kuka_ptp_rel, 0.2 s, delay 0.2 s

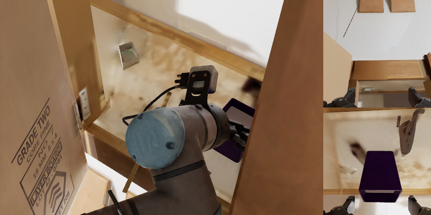R joints -34 -105 -76 -58 49 48, 641 181 117, 77 -4 -64, 5 100 -1, 88. L joints 154 -107 116 -135 -139 48, 254 599 101, 85 3 -52, -1 100 3, 88. Camera 149 1 764, 52 37 -77, 57 -82 0

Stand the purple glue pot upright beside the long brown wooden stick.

R: PTP_REL {A1 -0.14, A2 -0.20, A3 -0.02, A4 0.32, A5 0.08, A6 -0.16}
R: GRIP(87.6)
